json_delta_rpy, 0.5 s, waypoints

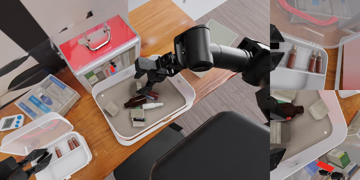R 382 -121 123, 25 43 -86, 87 -49 1, 69. L 357 378 113, 24 -47 -85, -97 -20 -16, 24. Camera 164 53 821, 27 -20 -94, -59 -81 0

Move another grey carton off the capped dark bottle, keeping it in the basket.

{"right": {"position": {"x": 2.0, "y": 8.4, "z": -28.5}, "rotation": {"roll": -0.1, "pitch": 0.4, "yaw": 0.3}}, "left": {"position": {"x": 0.0, "y": 0.0, "z": 0.2}, "rotation": {"roll": 0.0, "pitch": 0.0, "yaw": -0.1}, "grip": 0.23}}
